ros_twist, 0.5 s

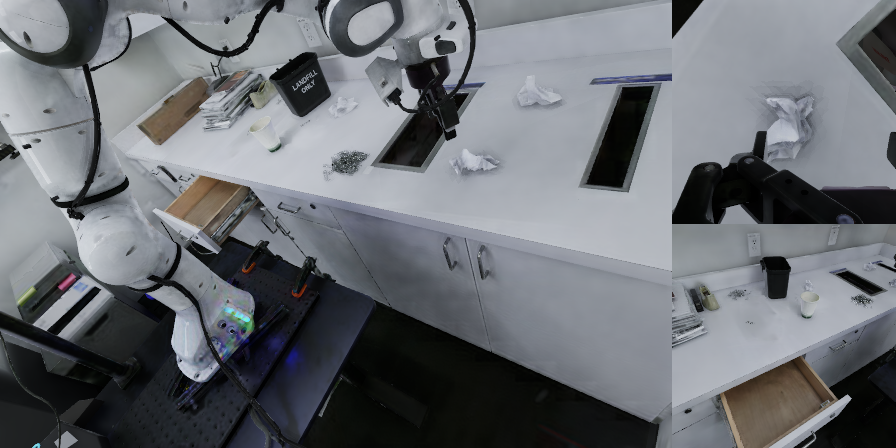R 514 -377 124, 4 0 -100, 75 66 4, 88. Camera -34 -662 540, 42 62 -66, 50 -77 -40

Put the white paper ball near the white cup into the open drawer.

twist: {linear: {x: 0.009, y: -0.027, z: -0.003}, angular: {x: 0.00, y: 0.00, z: 0.00}}
gripper: {position: 0.088}
